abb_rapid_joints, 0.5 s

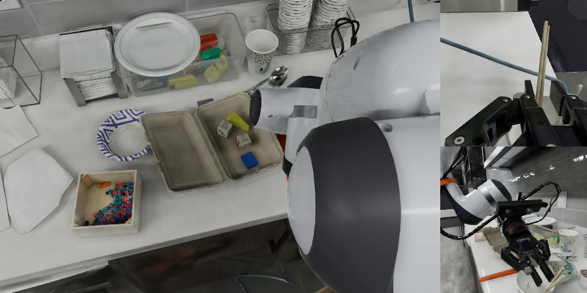R joints -11 3 -17 -144 -86 115 -35, 312 -404 141, -28 -89 -37, -95 31 -1, 26. Camera 86 132 802, 45 -22 -86, -45 -89 0
MoveAbsJ [-10.5,3.0,-17.5,-144.2,-85.7,114.6,-35.2], vmax, fine, tool0;
g_MoveTo 26.0;

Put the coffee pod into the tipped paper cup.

MoveAbsJ [-14.6,7.7,-19.1,-124.8,-48.9,132.5,-71.6], vmax, fine, tool0;
g_MoveTo 26.2;
